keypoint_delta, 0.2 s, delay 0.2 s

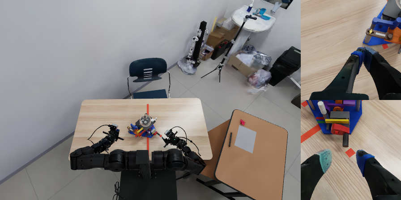R 101 1266 437, -61 57 55, 66 0 75, 33. L -254 1151 440, 26 64 73, 94 0 -34, 0. Camera 1359, -1 85 53, 100 1 0

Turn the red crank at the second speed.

R509469493498499498503497505 L500500500500500500500500500
